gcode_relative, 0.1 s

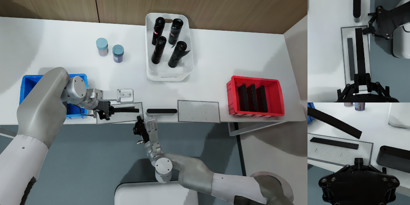R 491 139 13, 83 30 -47, 34 -94 0, 0. L 504 257 100, 4 -40 -91, -100 -9 0, 15. Camera 298 210 875, 29 -15 -94, -2 -99 15

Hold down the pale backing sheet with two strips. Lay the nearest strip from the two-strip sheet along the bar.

T1 G91 G1 X2.9 Y0.5 Z3.1
T2 G91 G1 X-0.1 Y0.2 Z1.2 A0.0 B0.0 C0.0 S10.2
